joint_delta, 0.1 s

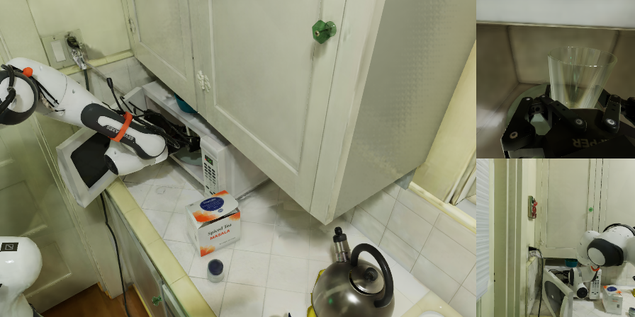R joints 40 40 -39 -111 -150 142 3, 767 -11 141, 95 -27 -17, -27 -96 3, 78. Camera -120 -636 944, 67 36 -65, 47 -88 0

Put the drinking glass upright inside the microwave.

R470543523545497528523460
